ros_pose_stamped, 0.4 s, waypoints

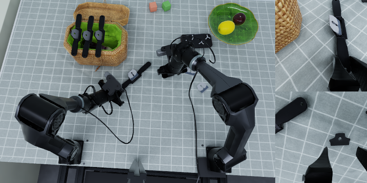R 352 -105 38, 1 1 -100, 33 -95 0, 60. L 277 123 13, 52 -48 -71, -69 -73 -1, 24. Camera -4 32 878, 30 1 -95, 5 -100 0
right_pose: {position: {x: 0.3519, y: -0.1052, z: 0.0381}, orientation: {x: -0.986, y: -0.166, z: -0.006, w: 0.003}}
right_gripper: {position: 0.0601}
left_pose: {position: {x: 0.2770, y: 0.1226, z: 0.0132}, orientation: {x: 0.858, y: -0.344, z: 0.356, w: 0.135}}
left_gripper: {position: 0.0236}

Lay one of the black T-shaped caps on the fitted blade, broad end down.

right_pose: {position: {x: 0.3536, y: -0.1058, z: 0.0083}, orientation: {x: -0.981, y: -0.191, z: -0.005, w: 0.003}}
right_gripper: {position: 0.0517}
left_gripper: {position: 0.0000}
